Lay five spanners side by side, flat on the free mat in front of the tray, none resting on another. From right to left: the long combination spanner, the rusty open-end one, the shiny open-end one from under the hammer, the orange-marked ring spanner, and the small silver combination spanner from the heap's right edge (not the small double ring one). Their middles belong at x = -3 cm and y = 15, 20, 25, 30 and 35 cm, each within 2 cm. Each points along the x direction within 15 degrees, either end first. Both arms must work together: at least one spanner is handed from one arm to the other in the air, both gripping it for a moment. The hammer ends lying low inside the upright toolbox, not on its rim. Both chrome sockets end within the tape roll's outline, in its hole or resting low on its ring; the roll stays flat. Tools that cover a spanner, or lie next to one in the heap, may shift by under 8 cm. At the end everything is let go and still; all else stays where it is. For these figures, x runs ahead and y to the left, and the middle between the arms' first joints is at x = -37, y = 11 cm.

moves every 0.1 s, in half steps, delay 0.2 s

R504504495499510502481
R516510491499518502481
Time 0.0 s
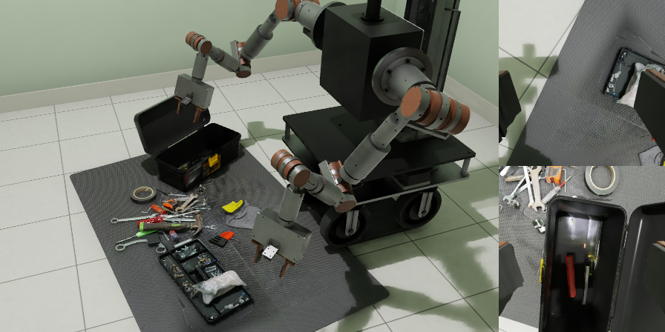C535 R440764724473596489416482551072e495740783 L515764516477597492417485554072e570744565

R526518482497530503495
R532526477494542504500
R538546471494548506500
R541564470495554509500e568542459
R544590467494554506500e584540462
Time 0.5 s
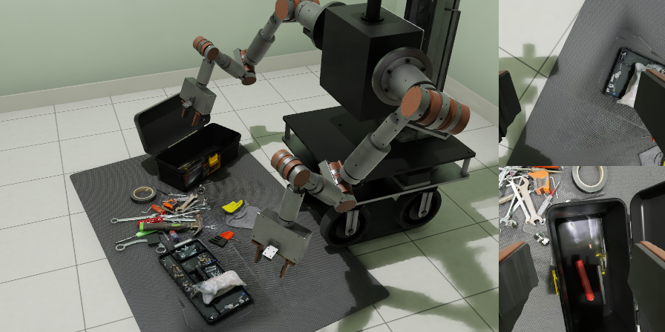C535 R443768720465594495437481575054e502745776 L515764515477597492417485554072e570744565

R541610470494552506500
R540620476494544504500
R540624478495536502500
R534626482497534501500
R535624481497532501500
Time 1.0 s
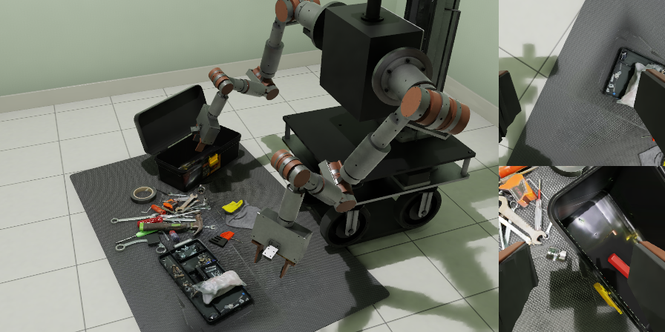C535 R450794713458590508482483597054e524755764 L515764515477597492417485554072e570744565

R531606484497528501500
R529592485497524501500
R521564488497516501500
R518540492498510499500
R510518495
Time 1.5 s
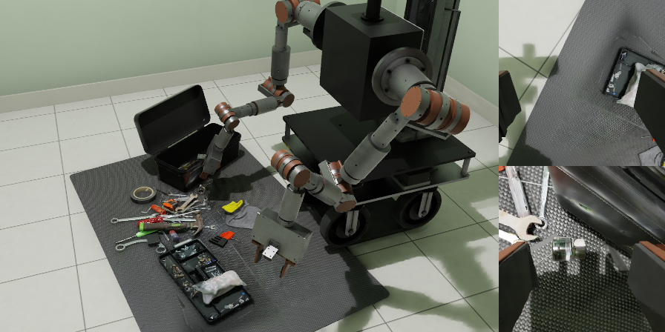C535 R455823709458589517509485598054e538758753 L515764515477597492417485554072e570744565

R507506498
R506502500
R506500500
R507500498
R507500498
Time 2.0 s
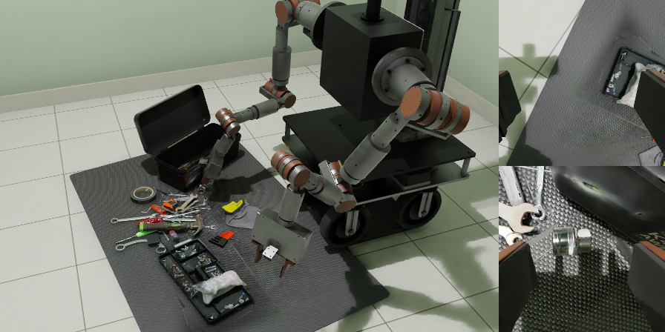C535 R456826708459589518512486598054e539758751 L515764515477597492417485554072e570744565

R504500499
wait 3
R496516501
R491534501
R487546502
R483552500
R485544501
R489532502
R491524501
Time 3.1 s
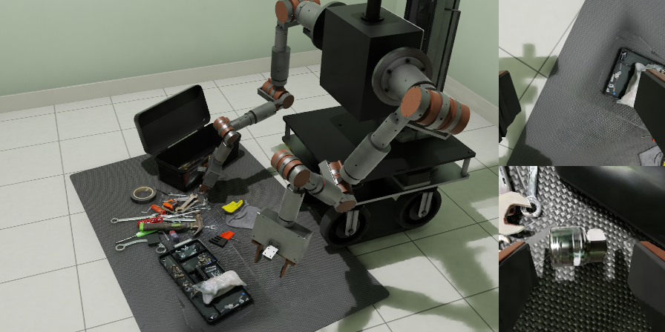C535 R454837708459590518512486598054e537757750 L515764515477597492417485554072e570744565

R494518500
R496510499
hold
hold
hold
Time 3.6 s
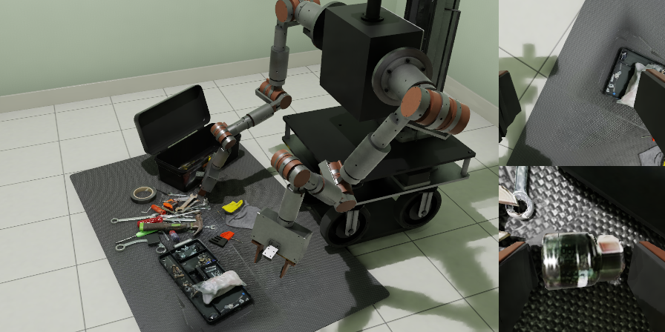C535 R452842708459590518512486598054e535757749 L515764515477597492417485554072e570744565

hold
R500500500500500500460
R500500500500500500460
R500500500500500500460
R500500500500500500460
R500500500500500500460
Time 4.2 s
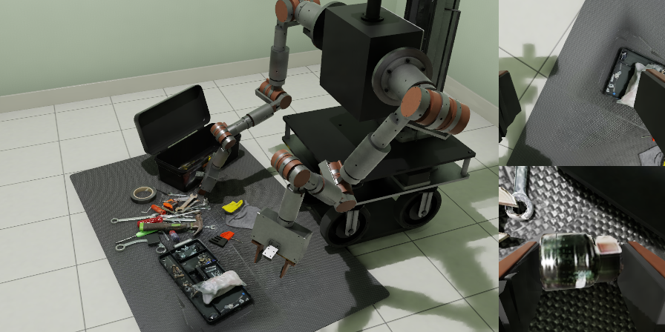C535 R452842708459590518512486598041e535757749 L515764515477597492417485554072e570744565

R506482500
R513466500
R518446498
R521426495
R491422467501492503490
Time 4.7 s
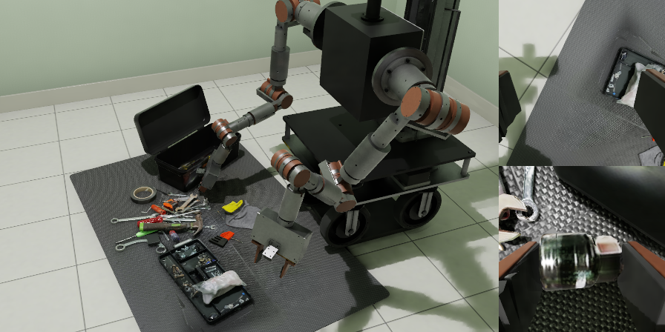C535 R453836708459589518513486598041e536757749 L515764515477597492417485554072e570744565

R459422443504484506490
R440424430504484506490
R433430425504484506490
R428434428506482506490
R421436429506480506490
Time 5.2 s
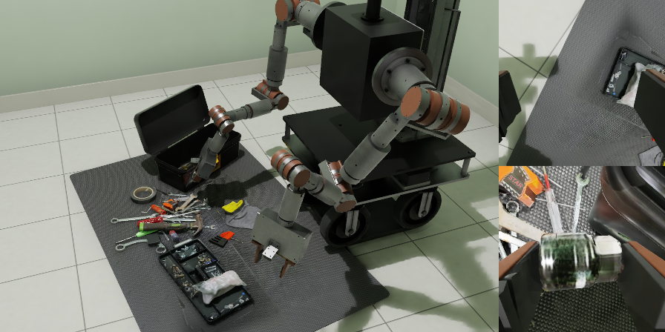C535 R446816696455588517503483598041e530755743 L515764515477597492417485554072e570744565

R404454447506478508490
R392474463507476509490
R393506498508476507490
R395530526508478507490
R410552550508482507490
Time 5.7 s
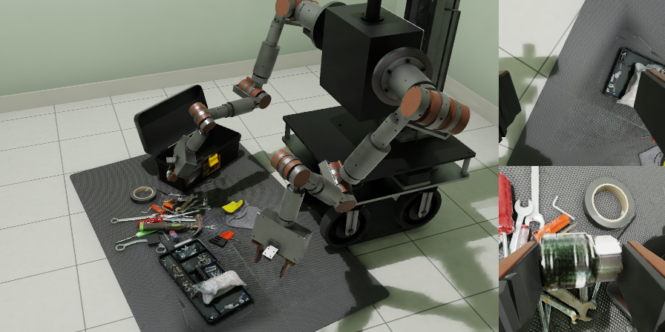C535 R422806682446583511483476596041e512748734 L515764515477597492417485554072e570744565

R418560558506484506490
R421562559507484505490
R423560560507484505490
R441558547505488504490
R457556536504492501490
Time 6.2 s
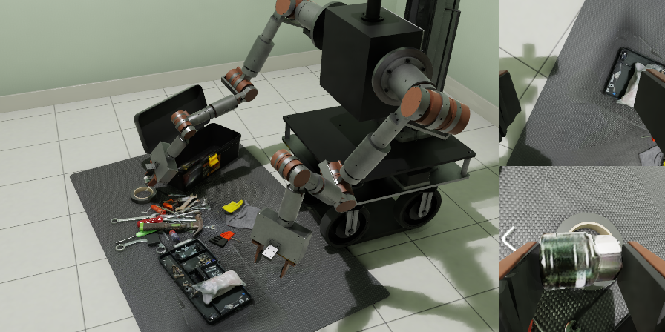C535 R399821695440579506467468589041e499743740 L515764515477597492417485554072e570744565

R479544518
R494532504
R498516499
hold
hold
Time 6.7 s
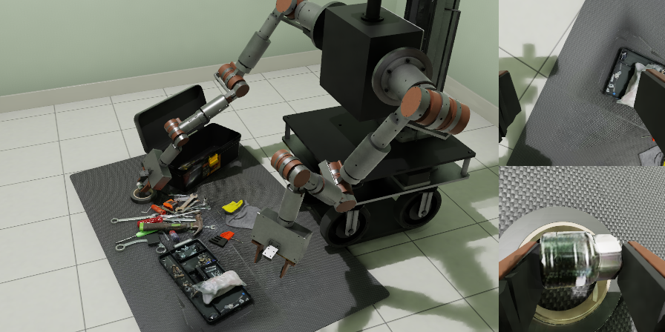C535 R391834702439579505463466586041e491738737 L515764515477597492417485554072e570744565

hold
R496508499496494501490
R489514496492488499490
R490520503494490498490
R493520502496494499490
R497510501
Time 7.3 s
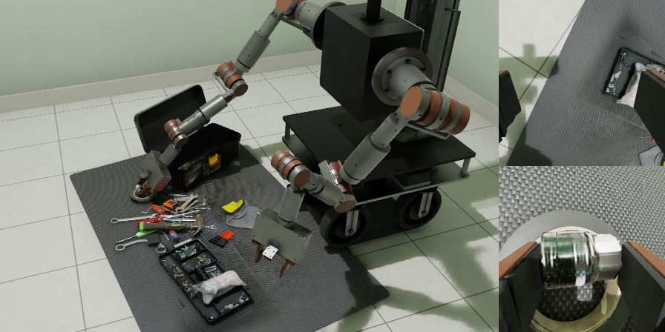C535 R390836700439579498458469585041e490737738 L515764515477597492417485554072e570744565

hold
hold
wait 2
R500500500500500500514
R501500498500500500507
hold
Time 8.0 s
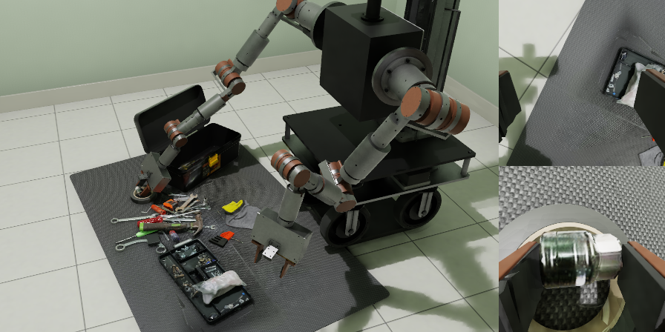C535 R389838701439579496456471585043e488735737 L515764515477597492417485554072e570744565

hold
hold
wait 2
R500480500
R500460500
R508436496
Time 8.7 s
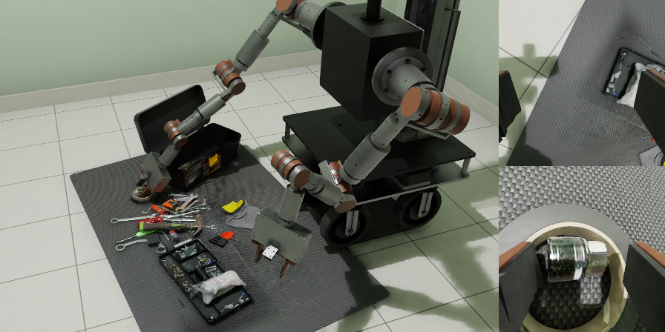C535 R389837700439579496456471585048e488735738 L515764515477597492417485554072e570744565

R520420492498500499500
R563448472494496494500
R600480451494494487500
R616496448493494485500
R618496449490494486500
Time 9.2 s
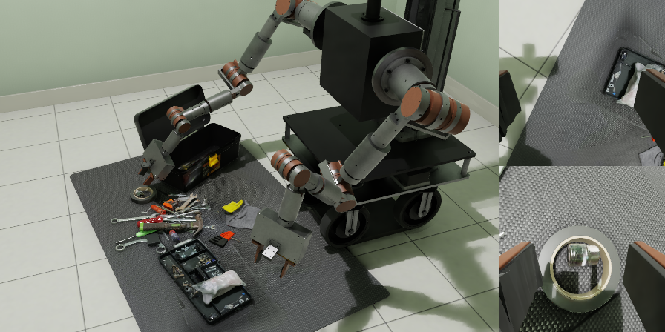C535 R398821696442581493454474585048e497743751 L515764515477597492417485554072e570744565

R623506465490494486500
R625510477490494486500
R626518492493494485500
R626524503493494485500
R609524509494496487500
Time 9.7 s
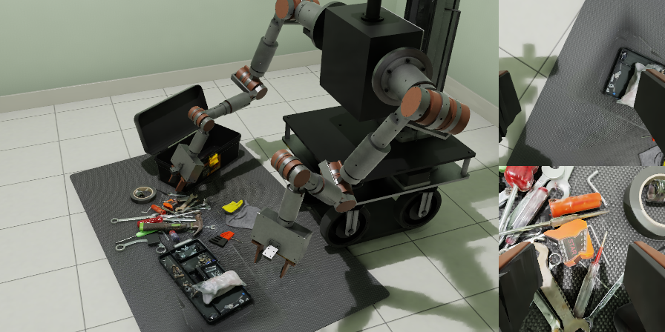C535 R431822685454587483447489584048e512751759 L515764515477597492417485554072e570744565

R593522512493496489500
R566516507494498492500
R544512507
R520504503
R506504502
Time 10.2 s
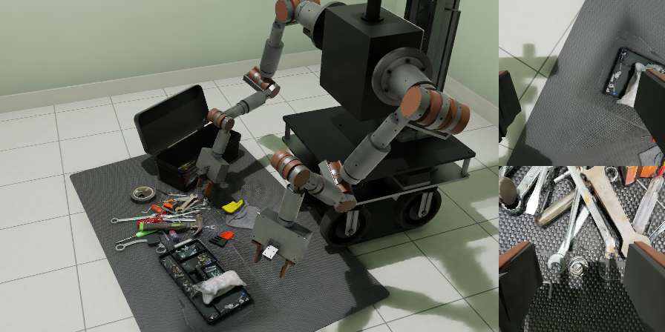C535 R455827687464590477444499583048e524755768 L515764515477597492417485554072e570744565

hold
hold
R500512500500498500483
R500526500500498500483
R500536500
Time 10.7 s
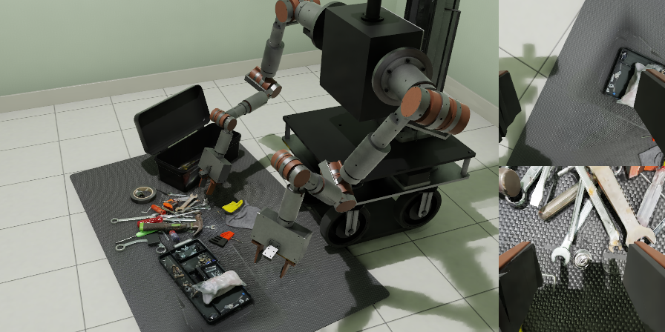C535 R457828687464590476443499582042e526755769 L515764515477597492417485554072e570744565

R500544500
R500536500
R500526500
R500520500
R500516500
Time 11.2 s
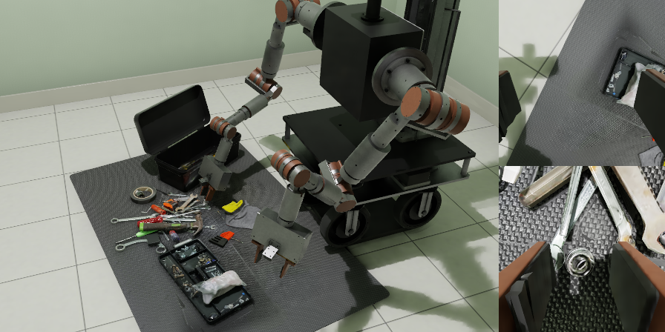C535 R457837687465590476443499582032e526755767 L515764515477597492417485554072e570744565

R500510500
hold
hold
hold
R500500500500500500468
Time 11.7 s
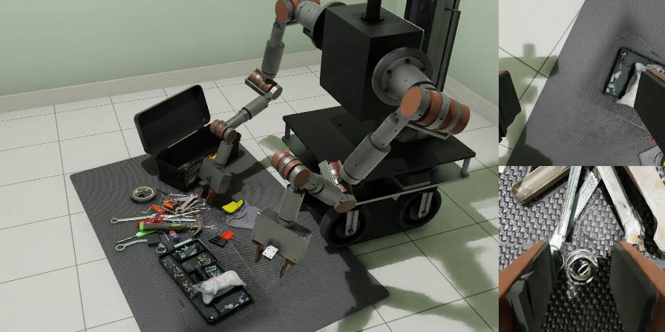C535 R457840687465590476443499582032e526755766 L515764515477597492417485554072e570744565

R500500500500500500468
R500500500500500500486
R500500500500500500486
R500500500500500500486
R500480500
R500460500
R490436499
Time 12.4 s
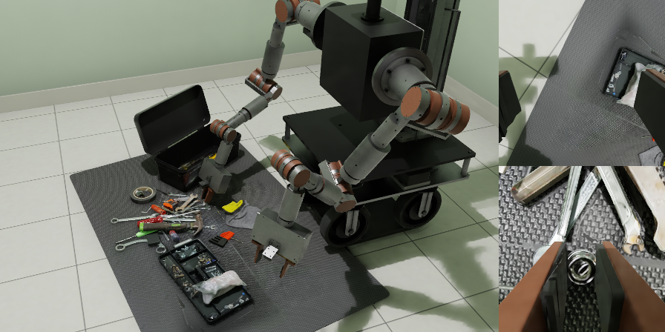C535 R457839687465591476443499582015e526755766 L515764515477597492417485554072e570744565

R477416498
R429438496500504500490
R386464493502506501490
R372474496502508501490
R372480501502508501490
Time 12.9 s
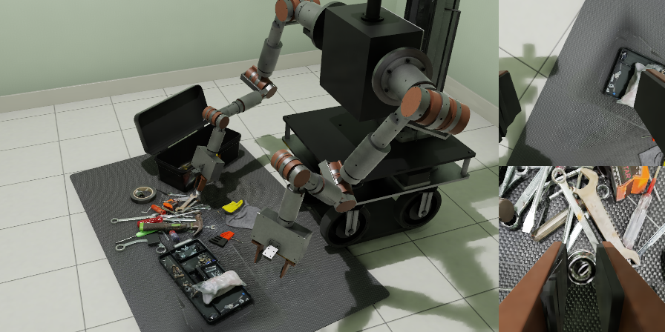C535 R447824686465591477444499583015e518753766 L515764515477597492417485554072e570744565

R374488519504506501490
R376494532502506501490
R383504547502508501490
R388510558504508501490
R409520552503506499490
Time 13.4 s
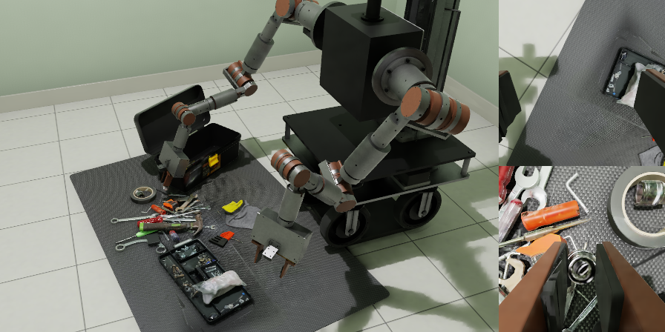C535 R414822692464592482449497586015e498745756 L515764515477597492417485554072e570744565

R428526542
R460528522
R488530504
R499516497
hold
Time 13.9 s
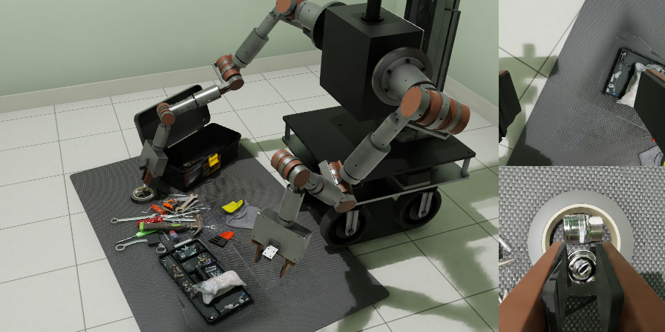C535 R395829703463592485452495588015e486736750 L515764515477597492417485554072e570744565

hold
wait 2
R499510496498502499490
R500520494496502501490
R500522494
R503524499
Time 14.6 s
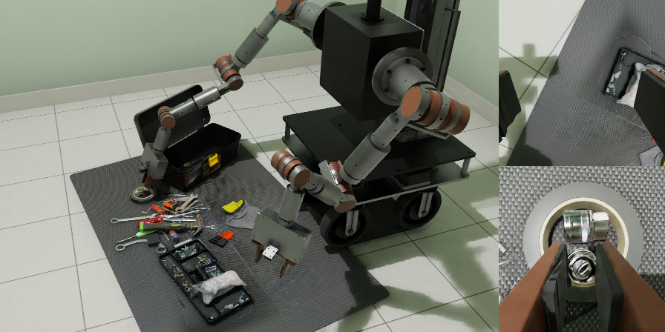C535 R395832702463592484453496588015e486735747 L515764515477597492417485554072e570744565

R501522498
R498518499
R500508500
hold
hold
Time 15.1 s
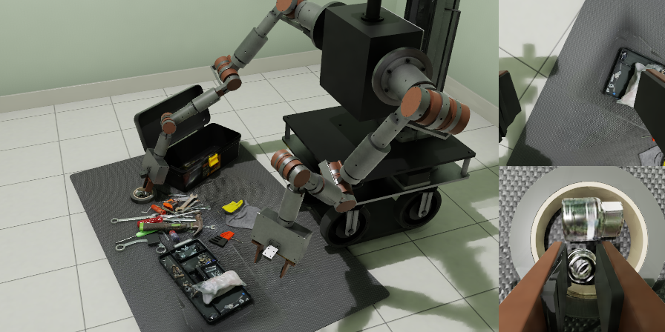C535 R395838702463592483453497588014e484733743 L515764515477597492417485554072e570744565

hold
hold
R500502500500498500514
R500500500500498500511
hold
hold
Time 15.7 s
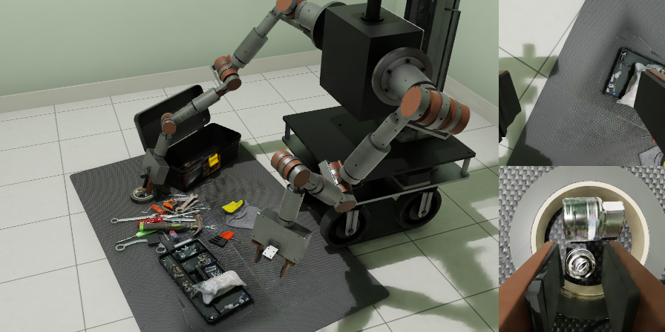C535 R395838702463591483452497588025e484733743 L515764515477597492417485554072e570744565

hold
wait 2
R500482500
R500462500
R506438494500502500500
R514422486
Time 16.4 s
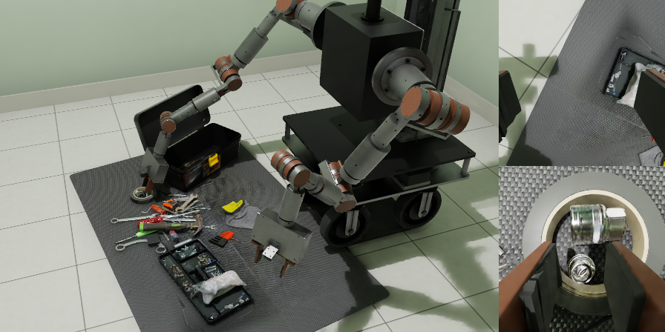C535 R395834701464591482452498588025e485735744 L515764515477597492417485554072e570744565

R544456450500506500500
R572494417500512500500
R586508403498512499500
R584510403499512497500
R584510403499512497500
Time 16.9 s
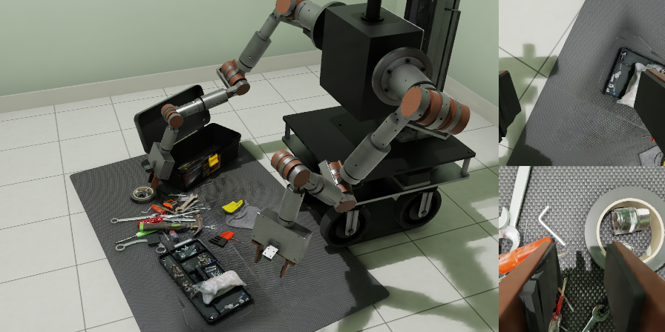C535 R406823689463592485460498591025e494741746 L515764515477597492417485554072e570744565

R583508400499514497500
R584508401499514497500
R584508401498512499500
R572506413498510499500
R563504425499508497500
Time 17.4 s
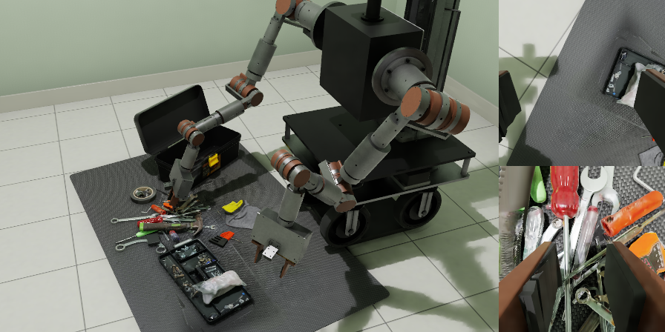C535 R428826663462592490473499596025e506743728 L515764515477597492417485554072e570744565

R545502446501506498500
R527500465
R512500483
R504500495
hold
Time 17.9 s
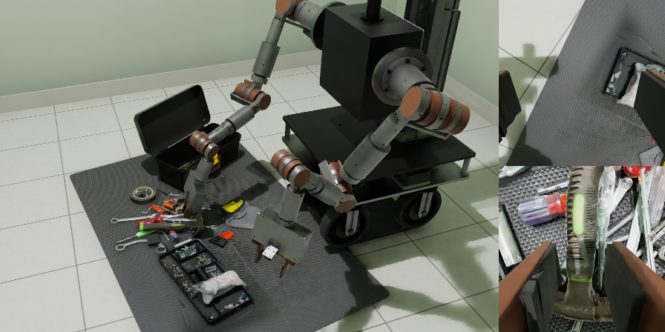C535 R441827648463593492478500598025e512740715 L515764515477597492417485554072e570744565

hold
R500512500500502500514
R500526500500502500514
R502538501
R500542500
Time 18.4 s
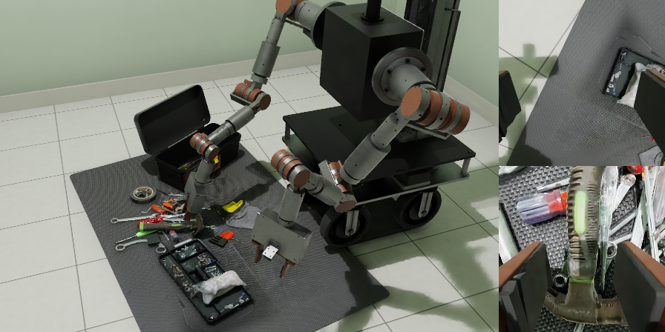C535 R441829648463593492479500598038e512740714 L515764515477597492417485554072e570744565

R500534500
R500524500
R500518500
R500516500
R501508498
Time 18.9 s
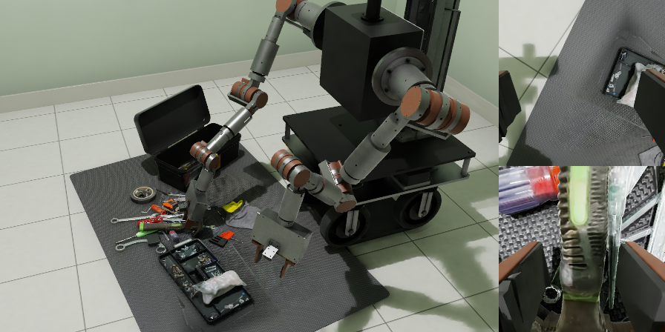C535 R441838648463593492479499598039e509736711 L515764515477597492417485554072e570744565

hold
hold
hold
hold
R500500500500500500460
R500500500500500500460
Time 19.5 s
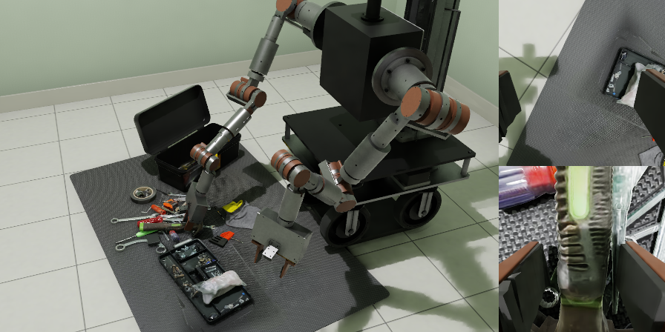C535 R442840648463593493479499598039e507734709 L515764515477597492417485554072e570744565

R500500500500500500471
R500500500500500500471
R500500500500500500471
R500488500
R500476500
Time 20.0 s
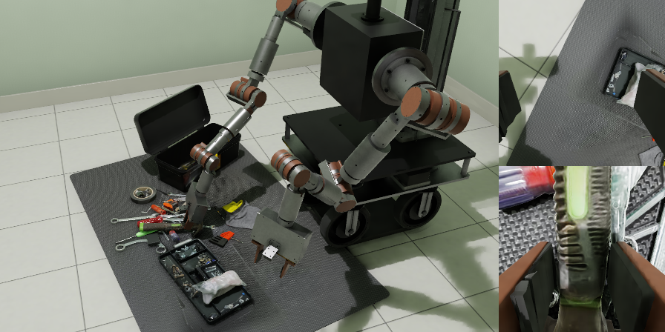C535 R441840648463593493479499598029e508735709 L515764515477597492417485554072e570744565

R498466499
R500460500
R499450502
R499442502
R500456500
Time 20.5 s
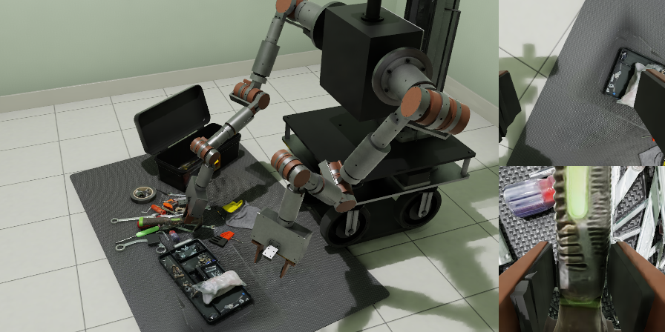C535 R442832648464593493479499598029e511739713 L515764515477597492417485554072e570744565

R498470499e492504516
R500486500e489502513
R496496501
R500500500
hold
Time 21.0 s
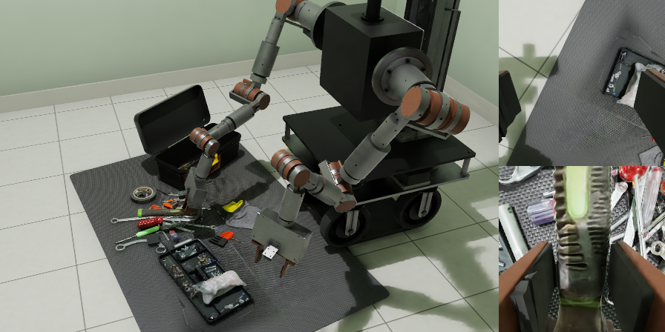C535 R442823648463593493479499598029e512741718 L515764515477597492417485554072e570744565

hold
R507494515500496500490
R516490533501490498490
R527486561501484498490
R537480581501480498490
R547478600503474497490
R552476610503472497490
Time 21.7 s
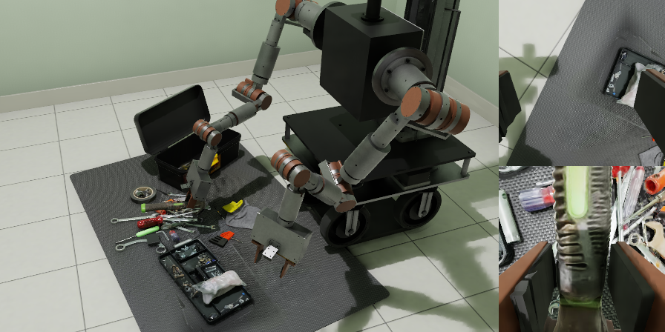C535 R446819657465593489470500595030e514747730 L515764515477597492417485554072e570744565

R552476614503472497490
R551474614503470497490
R550472616503472497490
R551474618504472495490
R547476617506472496490
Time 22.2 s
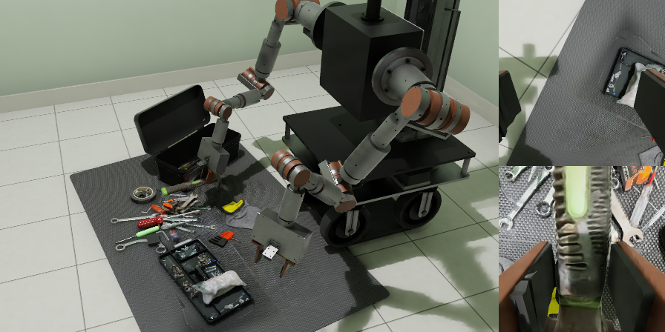C535 R460811686472595483445499584030e517752766 L515764515477597492417485554072e570744565

R542474619505472498490
R523478625503476499490
R505484629503482497490
R482490627505486498490
R460492624504490499490
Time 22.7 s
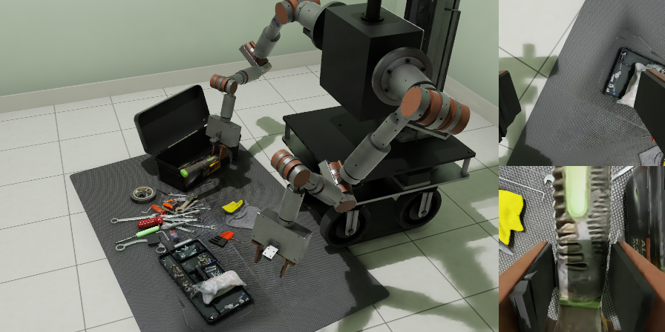C535 R470804717481596478426500567030e516740802 L515764515477597492417485554072e570744565

R444498620
R435502615
R445514601
R452526587
R472552554e519512500
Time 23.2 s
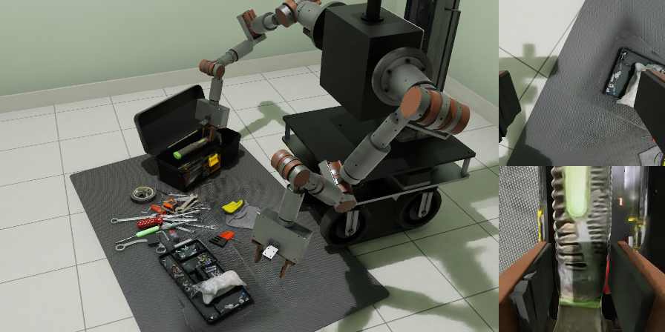C535 R456802747482596478422500562030e511719826 L515764515477597492417485554072e570744565

R491574524e529546479
R501578503
R501578498
R501574496
R501568496
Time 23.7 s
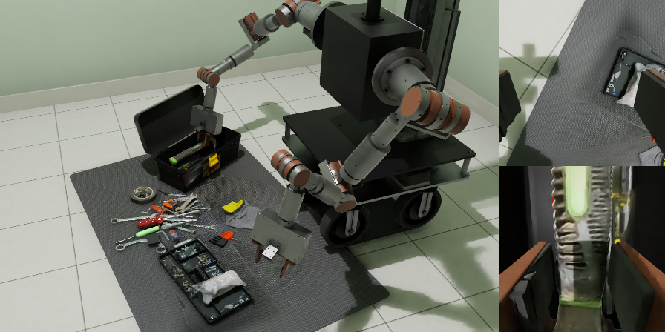C535 R451819758482596479422499562030e515722824 L515764515477597492417485554072e570744565

R501552496
R501536496
R501530498
R501526498
R501514498
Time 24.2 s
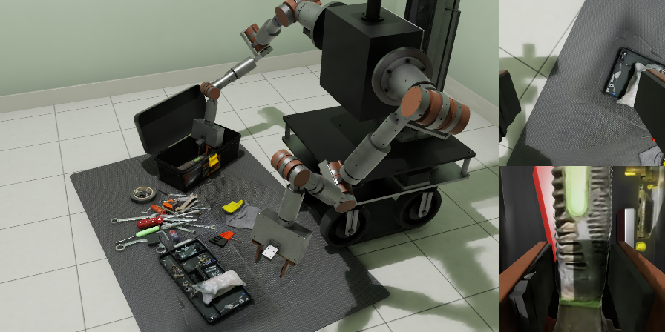C535 R451834757482596479422499563030e518731817 L515764515477597492417485554072e570744565

hold
hold
hold
R500500500500500500514
R502500501500500500514
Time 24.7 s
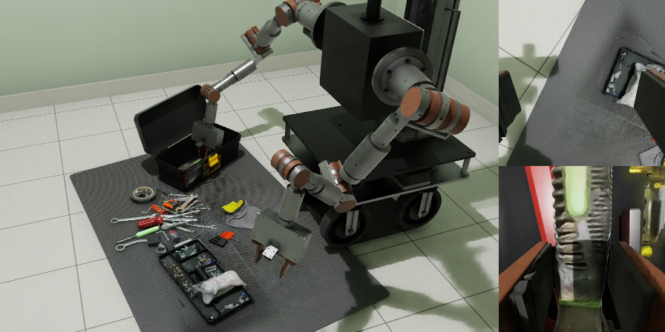C535 R450836757482596479422499562030e518733816 L515764515477597492417485554072e570744565

R500500500500500500508
hold
hold
hold
R499480502
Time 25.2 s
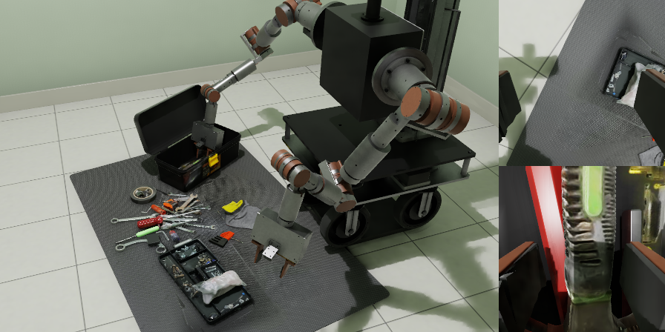C535 R450836757482596479422499562044e518732816 L515764515477597492417485554072e570744565

R500462500
R499434502
R501410503
R499392496499502502500
R501382490
R509424444502514501500
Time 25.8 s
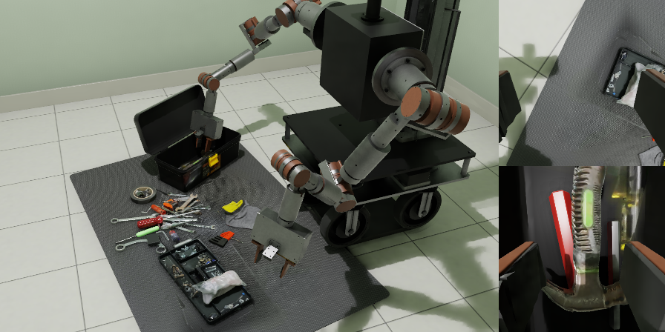C535 R450819756482596478423500563044e516726822 L515764515477597492417485554072e570744565

R517468400502528501500e500576434
R517488374497532503500e512604400
R516502368497534503500
R517508364497532503500
R515510363495532502500
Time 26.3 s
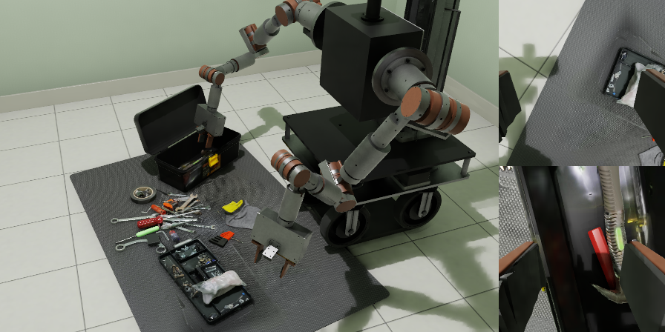C535 R454806736477596484439498579044e514733811 L515764515477597492417485554072e570744565

R514516365496534501500
R513522369497534501500
R508528371497532501500
R508534371497530501500
R505540374497530501500
